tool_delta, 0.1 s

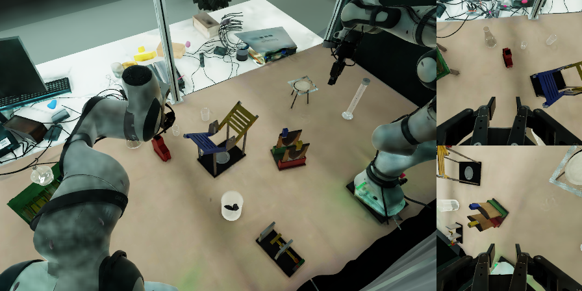R 519 826 982, -24 89 -39, 57 46 69, 39. L -216 744 621, -6 96 29, 91 -7 41, 40. Camera 1154, 0 80 60, 100 0 0

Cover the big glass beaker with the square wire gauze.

R501551475510516502501 L500500500500500500499
